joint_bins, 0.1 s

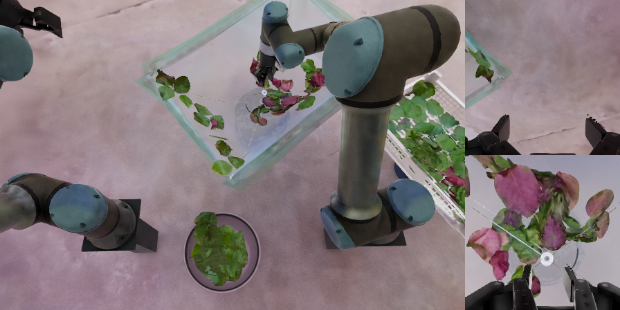R joints 106 -59 101 -133 -90 -21, 550 -110 399, 0 0 -100, -61 79 0, 40. L joints 73 -126 112 -104 -82 -16, 375 478 803, 46 2 -89, -3 100 0, 88. Camera -185 19 1299, 42 1 -91, -1 -100 -1

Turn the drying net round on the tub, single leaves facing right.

128 129 128 127 128 128 116 128 128 128 128 128 128 255
